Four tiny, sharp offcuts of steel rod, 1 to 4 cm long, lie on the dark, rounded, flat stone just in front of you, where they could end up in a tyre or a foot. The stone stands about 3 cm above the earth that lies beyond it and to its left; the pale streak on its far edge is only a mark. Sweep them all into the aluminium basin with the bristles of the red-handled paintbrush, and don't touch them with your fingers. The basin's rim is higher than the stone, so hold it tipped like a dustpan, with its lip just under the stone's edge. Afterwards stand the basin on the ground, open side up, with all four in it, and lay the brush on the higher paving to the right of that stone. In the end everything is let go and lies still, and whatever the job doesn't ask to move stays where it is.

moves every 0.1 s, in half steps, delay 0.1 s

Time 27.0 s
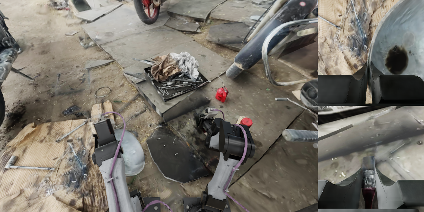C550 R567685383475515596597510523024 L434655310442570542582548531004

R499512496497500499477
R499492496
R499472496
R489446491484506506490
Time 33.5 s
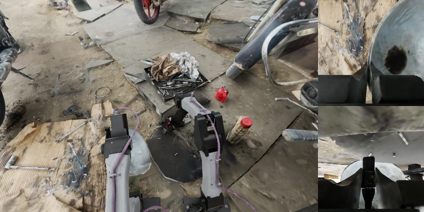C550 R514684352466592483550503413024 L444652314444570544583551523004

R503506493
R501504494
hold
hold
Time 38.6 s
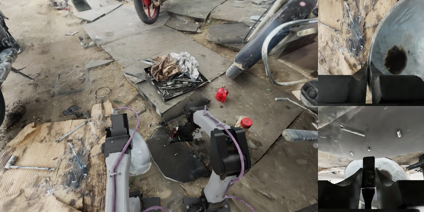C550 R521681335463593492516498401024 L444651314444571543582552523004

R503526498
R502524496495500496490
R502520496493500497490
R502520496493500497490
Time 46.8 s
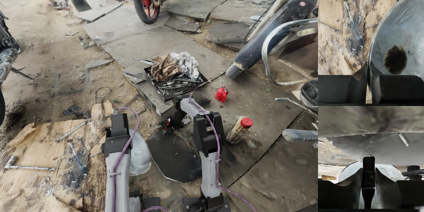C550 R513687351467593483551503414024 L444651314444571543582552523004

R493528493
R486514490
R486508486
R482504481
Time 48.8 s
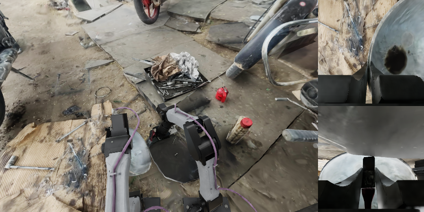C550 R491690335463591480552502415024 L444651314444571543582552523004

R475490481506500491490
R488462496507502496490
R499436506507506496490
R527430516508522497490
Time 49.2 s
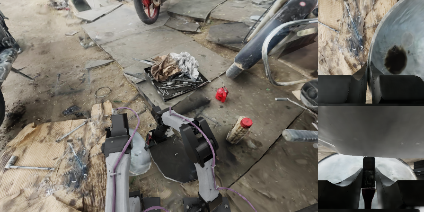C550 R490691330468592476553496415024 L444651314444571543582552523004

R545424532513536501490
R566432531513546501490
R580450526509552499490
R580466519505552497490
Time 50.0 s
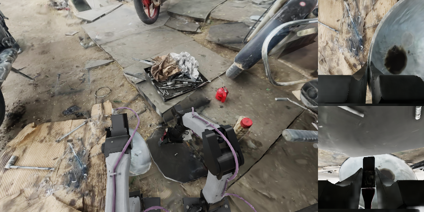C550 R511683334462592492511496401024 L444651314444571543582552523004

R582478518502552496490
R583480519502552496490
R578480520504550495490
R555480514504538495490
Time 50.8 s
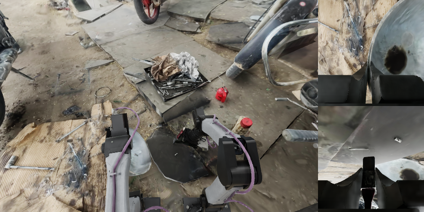C550 R531683337462592505471493405024 L444651314444571543582552523004

R528480510507518496490
R518488509506512494490
R513494508507508496490
R509500506507506496490
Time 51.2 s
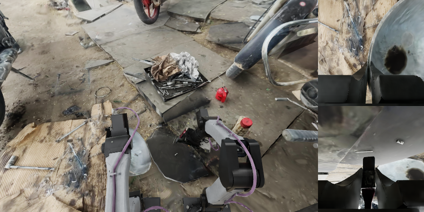C550 R533684338463592507465493406024 L444651314444571543582552523004

R508502504504506495490
R508504504504506495490
R508504504504506495490
R507502503502506496490
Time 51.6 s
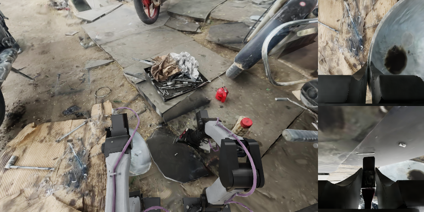C550 R533685338463592509465495407024 L444651314444571543582552523004

R507496503501504494490
R508494504502504496490
R508494504502504496490
R508494504502504496490
R506494506502504496490
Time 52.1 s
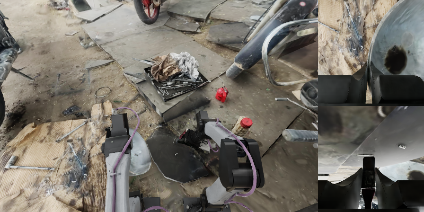C550 R534686338463592509464495407024 L444651314444571543582552523004

R505494504
R503492505
R502492503
R501490504
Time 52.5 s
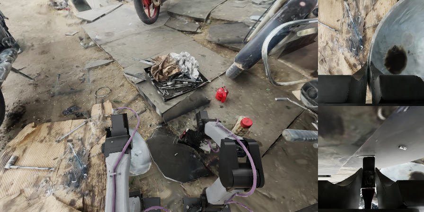C550 R534686338464593509463495407024 L444651314444571543582552523004

R499492503
R499494503
hold
hold
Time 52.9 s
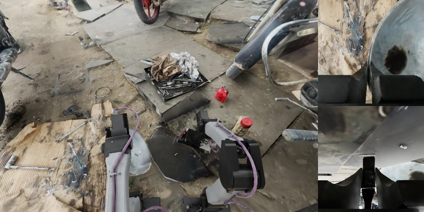C550 R534685338464593510463496407024 L444651314444571543582552523004

hold
R499510506
R499522510
R498530508
R494540499
R488540493490500499490
R482536488490500499490
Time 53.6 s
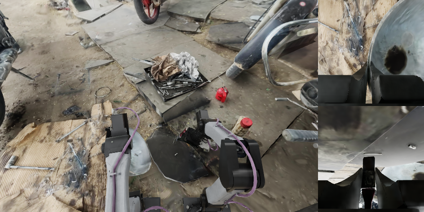C550 R534686341464592515462500407024 L444651314444571543582552523004

R474528493492496498490
R463524496492488498490
R460524498492478498490
R460516508496470498490
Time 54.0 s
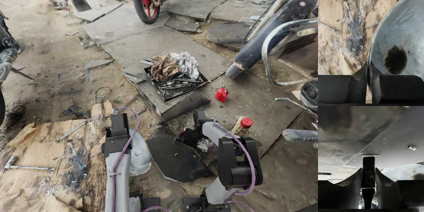C550 R531688341464593512465499406024 L444651314444571543582552523004

R458510513502462499490
R456510513502456499490
R457512507502454499490
R456514506503452501490
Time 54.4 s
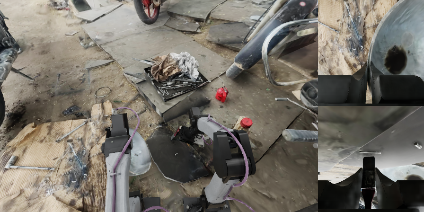C550 R526688344464593506481500402024 L444651314444571543582552523004

R453512502503452501490
R452512501501450502490
R450512497499450503490
R450512497501450504490
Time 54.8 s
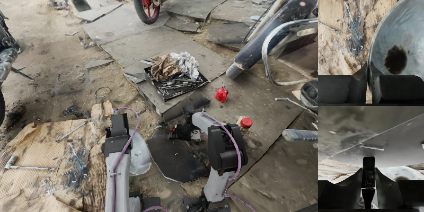C550 R520688344465594499502500400024 L444651314444571543582552523004

R450512493501450504490
R450512490501450504490
R452514489501454504490
R451514487501458504490
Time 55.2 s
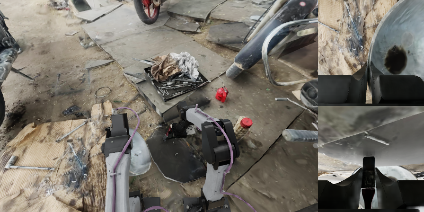C550 R514688344465594493524501403024 L444651314444571543582552523004

R453512483499468506490
R453510481498476504490
R454510478498486504490
R454512478497490502490
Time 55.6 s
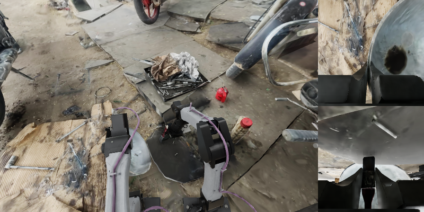C550 R509688341466593490536503407024 L444651314444571543582552523004

R456512477495494503490
R456512477495496503490
R457512476
R457512471495500503490
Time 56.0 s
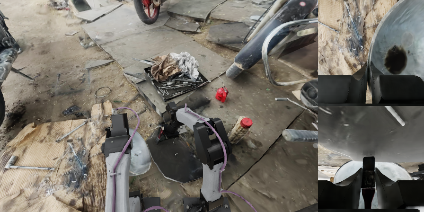C550 R503688340466593489538503408024 L444651314444571543582552523004

R452512464
R448510458494500502490
R443504458
R445506460
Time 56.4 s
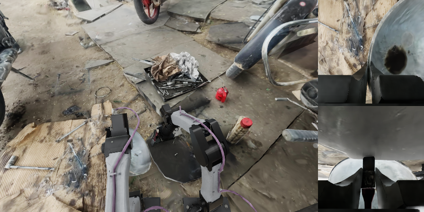C550 R495689336465593489539503408024 L444651314444571543582552523004

R456504467496498501490
R464500471497496499490
R496476486498504501490
R519452497498514501490
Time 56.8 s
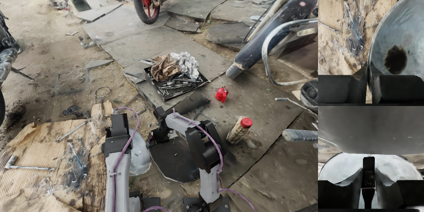C550 R490689332465593488539502408024 L444651314444571543582552523004

R522452500501514502490
R543466496500520500490
R563488482494524499490
R582496472492528498490
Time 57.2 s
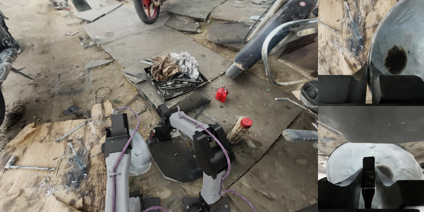C550 R496681332463593492530504405024 L444651314444571543582552523004

R560498479494522499490
R558498478494522499490 L498498497
R566502473494524499490 L496498493
R581504470493528500490 L493496493
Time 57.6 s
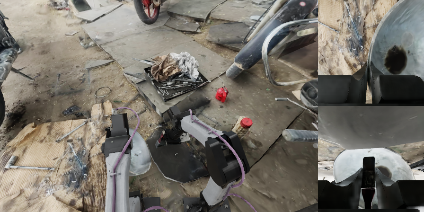C550 R508680328463593495516501401024 L444651314444571543582552523004

R558502478494522499490 L494496492
R555506478494520499490 L497496485
R563510472493522500490 L501496480
R580512468493528500490 L503498476
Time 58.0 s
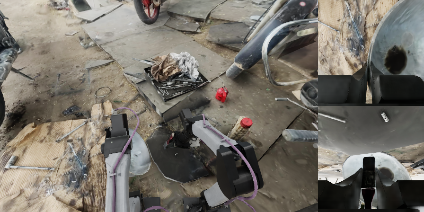C550 R519679326463593500501501400024 L444651313443570543582552523004

R555510475496520501490 L501502480
R550510474493518500490 L504506481
R550512474493516500490 L506510479
R553514475493518500490 L507512478
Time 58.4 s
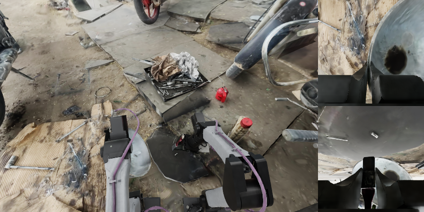C550 R530679324463593504486499401024 L444649311443570544582552524004

R544512476496512501490 L507512481
R535512477496508501490 L506514484
R524512479496504501490 L507516486
R514518481 L508518487
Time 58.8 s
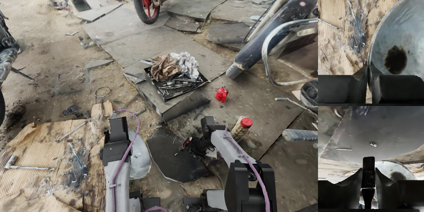C550 R537679322464593507477499403024 L445649310443569544582552524004

R508522483496496501490 L508518487
R506526484496496501490 L507516488
R504526485496494501490 L507516488
R504528488497494502490 L507514488
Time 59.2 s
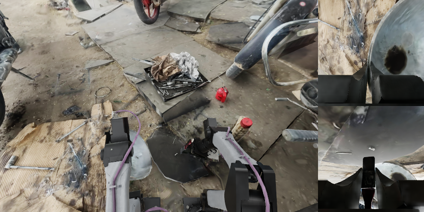C550 R538681321464593507476498403024 L446649309444570545583552523004

R504530488497494502490 L507514488
R501526487494496502490 L502514489
R498522487494496502490 L501512490
R497520488494496502490 L501514490
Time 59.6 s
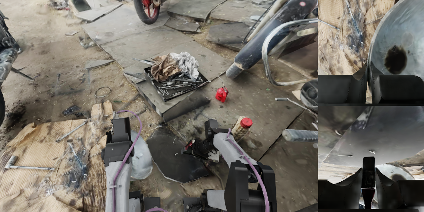C550 R539682321464593508477499403024 L447649309444570544582552523004

R497520488494496502490 L501514490
R497518488494496502490 L500510493
R497518488494496502490 L499506496
R496514491494496502490 L501504497
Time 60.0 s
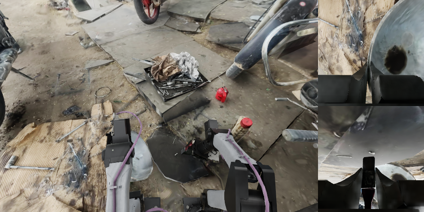C550 R539683320464593506477498403024 L447650308444570543582552524004

R497510495 L501504497
R498504497
hold
hold
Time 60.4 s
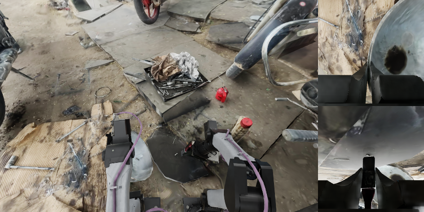C550 R539685319464593504479496402024 L447651308444570543582552524004

hold
hold
R498516497498502501490
R498532494498504501490
R496536493
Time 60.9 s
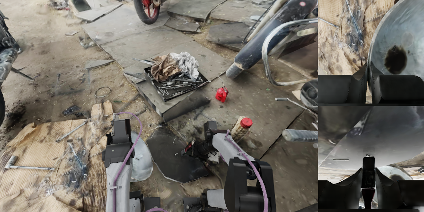C550 R539687319464593505479497402024 L447651308444570543582552524004

R494530494
R488518501
R484516498
R479514497495504496490
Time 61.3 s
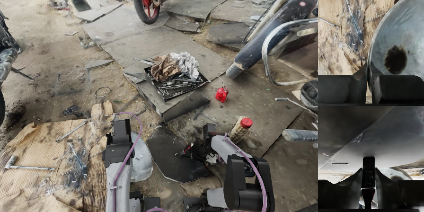C550 R537689320461592507478498402024 L447651308444570543582552524004

R473514496494504494490
R472508494493504493490
R473500496493506493490
R474500501494506492490
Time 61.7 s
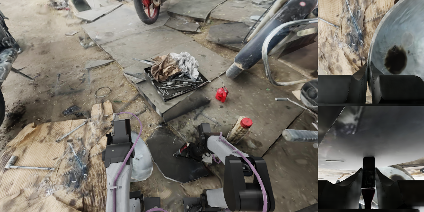C550 R531689320460591505479497402024 L447651308444570543582552524004

R476498507497506492490
R473500511499506491490
R474500515500504493490
R473502518500502493490
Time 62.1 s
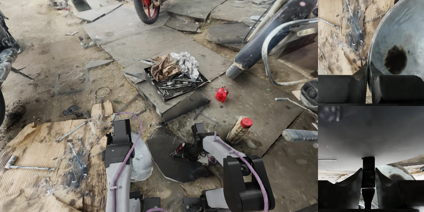C550 R526689319460592503480495402024 L447651308444570543582552524004

R473500521502498492490
R471500522502496492490
R473502521502494492490
R473502521502492492490
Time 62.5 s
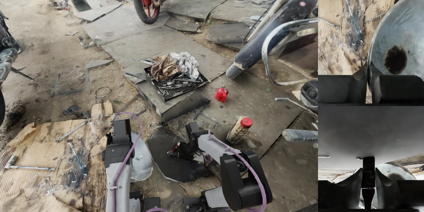C550 R520689320460591501484494401024 L447651308444570543582552524004

R472502519503492491490
R472502519503490491490
R472502519504492492490
R470502520504492492490
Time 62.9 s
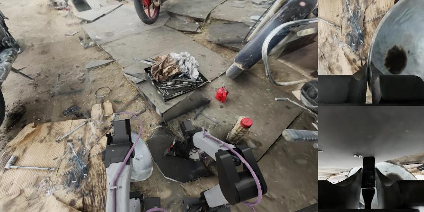C550 R515689321460591498491494401024 L447651308444570543582552524004

R470502520503492491490
R469502518502492492490
R469502518502492492490
R471502517503492493490
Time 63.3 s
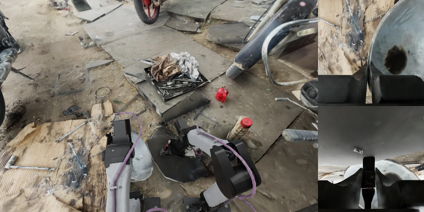C550 R509689322460591496498495400024 L447651308444570543582552524004

R468504517504492492490
R468502514504490492490
R467502512504490492490
R460502512507488493490
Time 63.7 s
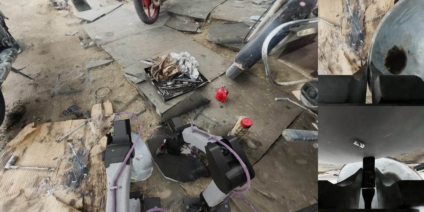C550 R504689322460591494504495400024 L447651308444570543582552524004

R453502512507486493490
R447504511508486494490
R447504511510488493490
R456502510508490494490
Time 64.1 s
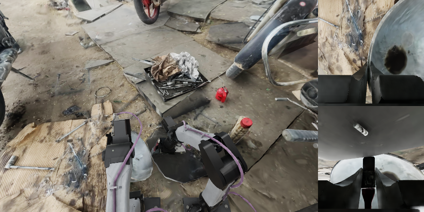C550 R496690321461592491514496401024 L447651308444570543582552524004

R460492512509492496490
R487456523508504497490
R512428526506514498490
R541428540506524498490
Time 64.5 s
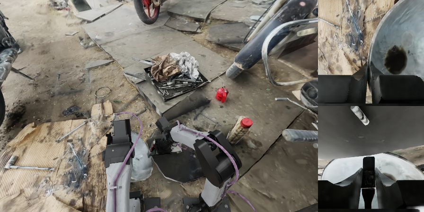C550 R494689319465593488517493402024 L447651308444570543582552524004

R558432555513530501490
R568444563514534503490
R574458554510534501490
R579468543506532498490
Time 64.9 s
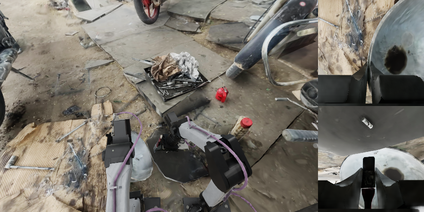C550 R505682327462592497500497400024 L447651308444570543582552524004

R583478534503532498490
R583484531503532498490
R585486530503530498490
R584488528502530496490
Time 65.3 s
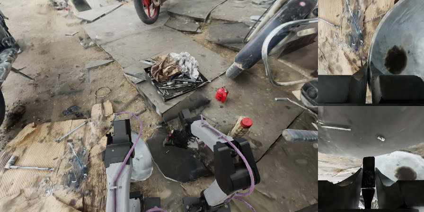C550 R518682333462593503482496402024 L447651308444570543582552524004

R578490527502528496490
R569490524503522498490
R558490519503518498490
R548490514503514498490
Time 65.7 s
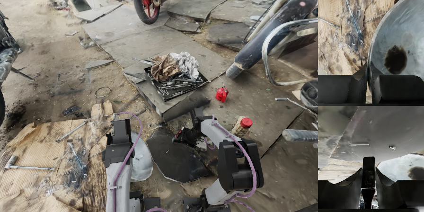C550 R530682338463593508468495405024 L447651308444570543582552524004

R538490511502512496490
R529492507502510496490
R519498504502506496490
R514504503
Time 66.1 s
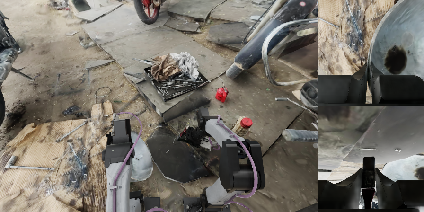C550 R534682339464593510463495407024 L447651308444570543582552524004

R512510499
R513512501
R513514501
R513514501
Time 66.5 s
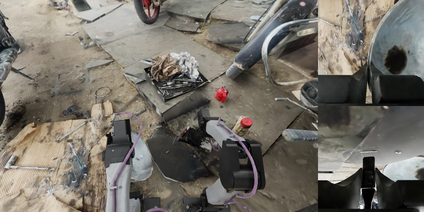C550 R535683339464593510462496408024 L447651308444570543582552524004

R510512501
R507508500
R507506500
R506504501
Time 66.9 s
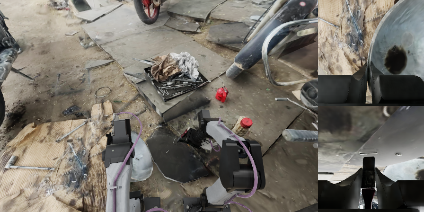C550 R536684339464593510462496407024 L447651308444570543582552524004

R506504501
R506504501
R506504501
R506504501
R504502499
R503502501
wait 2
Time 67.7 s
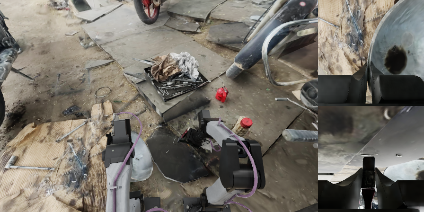C550 R536685339465593510462496408024 L447651308444570543582552524004

hold
R498516501
R497534502
R496542498
R494540494
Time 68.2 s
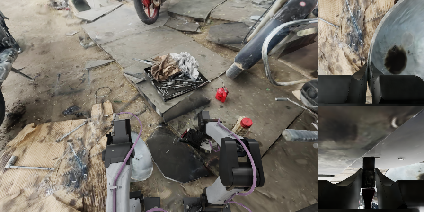C550 R536689340465593511462497408024 L447651308444570543582552524004

R487524499
R484524494494500499490
R481520493492500496490
R474518493492500496490
